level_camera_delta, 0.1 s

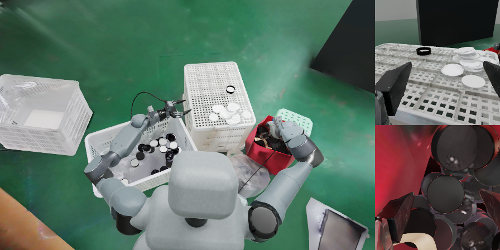R 552 1277 741, -9 93 36, 97 0 25, 73. L 26 1022 804, 90 -1 43, 43 0 -90, 77. Camera 1496, 2 84 54, 100 -2 0

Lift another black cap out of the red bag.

R500501499500500500501 L500500500500500500501
